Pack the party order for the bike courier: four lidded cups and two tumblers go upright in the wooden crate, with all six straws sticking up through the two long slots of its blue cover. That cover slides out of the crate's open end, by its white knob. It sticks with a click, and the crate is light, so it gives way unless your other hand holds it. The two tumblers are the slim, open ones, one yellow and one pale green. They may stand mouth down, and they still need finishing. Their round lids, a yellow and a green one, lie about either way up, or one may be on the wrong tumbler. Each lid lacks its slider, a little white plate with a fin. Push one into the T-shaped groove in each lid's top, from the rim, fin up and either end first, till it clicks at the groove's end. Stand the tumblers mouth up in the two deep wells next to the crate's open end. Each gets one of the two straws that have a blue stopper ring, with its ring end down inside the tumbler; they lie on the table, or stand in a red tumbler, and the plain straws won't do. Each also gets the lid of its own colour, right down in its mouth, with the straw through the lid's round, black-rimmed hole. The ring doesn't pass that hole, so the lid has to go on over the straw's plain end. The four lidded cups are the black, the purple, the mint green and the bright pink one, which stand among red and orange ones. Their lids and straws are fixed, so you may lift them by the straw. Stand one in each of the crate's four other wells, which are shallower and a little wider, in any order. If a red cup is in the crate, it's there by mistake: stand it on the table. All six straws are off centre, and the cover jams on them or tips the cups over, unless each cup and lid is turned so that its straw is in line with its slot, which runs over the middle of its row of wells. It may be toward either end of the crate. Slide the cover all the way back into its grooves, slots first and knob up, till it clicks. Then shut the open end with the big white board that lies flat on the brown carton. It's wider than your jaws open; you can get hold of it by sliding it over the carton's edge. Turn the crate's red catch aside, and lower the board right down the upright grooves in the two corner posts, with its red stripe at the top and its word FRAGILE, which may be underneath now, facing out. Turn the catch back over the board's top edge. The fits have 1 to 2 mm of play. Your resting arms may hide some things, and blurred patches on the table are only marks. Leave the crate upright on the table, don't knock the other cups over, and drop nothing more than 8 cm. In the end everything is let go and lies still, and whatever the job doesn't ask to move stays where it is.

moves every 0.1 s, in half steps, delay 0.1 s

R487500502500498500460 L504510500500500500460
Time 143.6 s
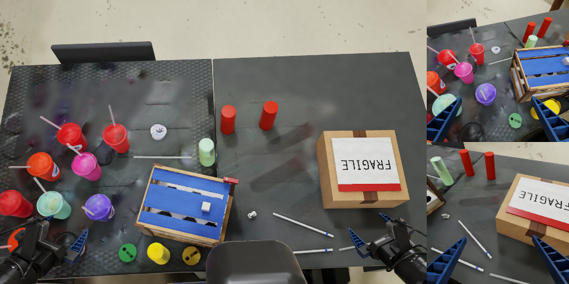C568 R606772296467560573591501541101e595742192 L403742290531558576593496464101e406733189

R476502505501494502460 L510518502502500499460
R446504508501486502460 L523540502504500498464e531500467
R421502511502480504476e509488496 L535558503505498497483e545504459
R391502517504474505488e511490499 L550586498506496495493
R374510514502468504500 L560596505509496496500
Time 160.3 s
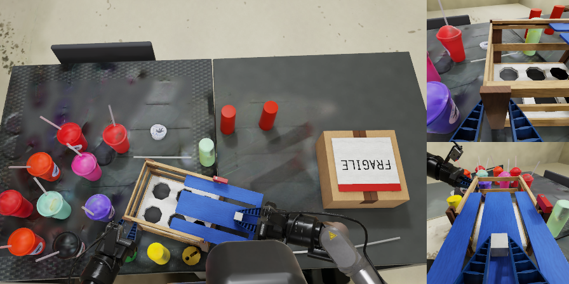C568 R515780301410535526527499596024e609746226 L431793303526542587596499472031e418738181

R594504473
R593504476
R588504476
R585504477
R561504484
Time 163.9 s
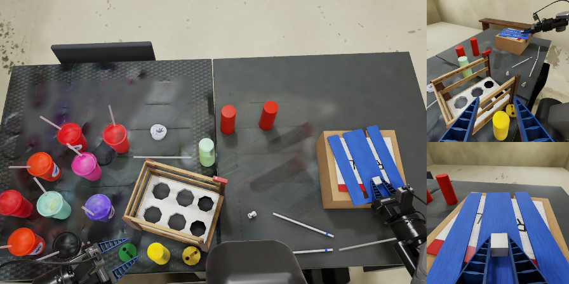C568 R628791335477535591597499525024e609745219 L444749275578535552556500417049e408717177

R498502501500500500516 L502512499500502500527
R498502501500500500516 L501524497499502503527
R498502501500500500514 L496558495496502506515
L492582493495504509500
R502492490 L491608491492506511500
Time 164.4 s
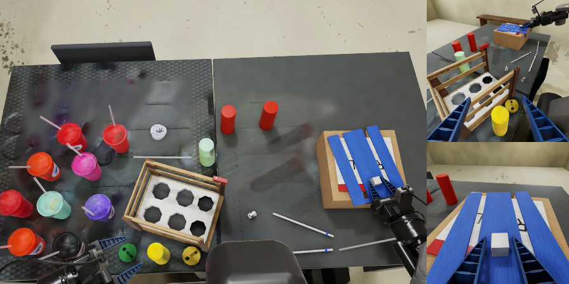C568 R628791335477534591597500525039e609745218 L444757274578538550554500416075e407719179

R505482482 L491624491491508513500
R510466464500498500500 L491614491492506511500
R511454453502496499500 L494596492493506508500
R482450453509486496500 L496564495496504506500
R452450459517476494500 L497540499498502505500
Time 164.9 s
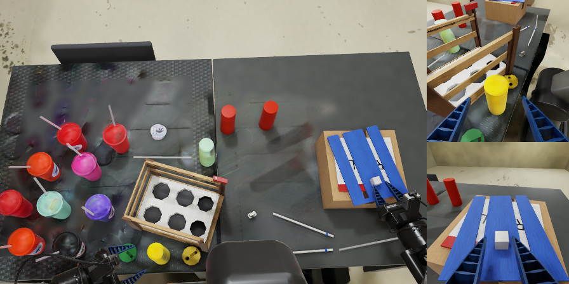C568 R628784328474533591596499528039e609742212 L442784272577549542548500412075e405726184

R416452467523470498500 L498518501
R394454473525466497500 L498506501
R379456478527464496500
R376456482528466498500
R372458483526466499500
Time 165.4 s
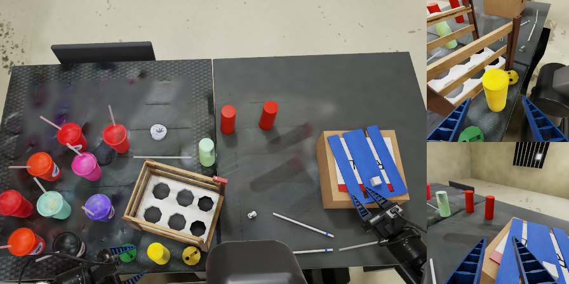C568 R603772320449515585583486553039e603746207 L442788271576550541548500412075e405727185

R370458482528464498500
R370460482528464498500e469530515
R370460482528464498500e472530520
R370458482528464498500
R370460482527464496500
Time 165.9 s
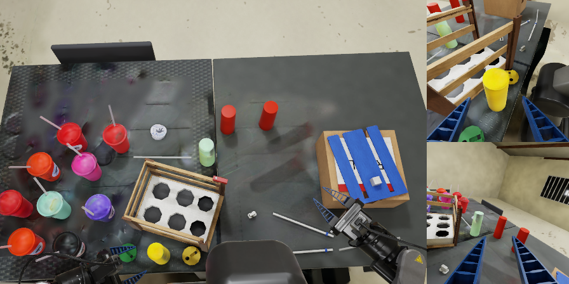C568 R569762315424498565562468571039e596752210 L441788271576550541548500412075e405728185

R369460480528462498500
R370458478530462497500
R372460477530464497500
R373460476528464498500e500512551
R395466479524468500500e506506550
